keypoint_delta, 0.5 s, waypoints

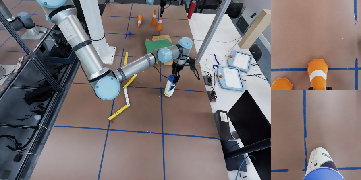R 279 782 651, 0 100 0, -9 0 -100, 87. L 301 821 1642, 0 100 0, -9 0 -100, 27. Camera 995, 0 82 57, 100 0 0

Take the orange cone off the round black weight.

R500500500501500505499500496 L500498500502500527497501474
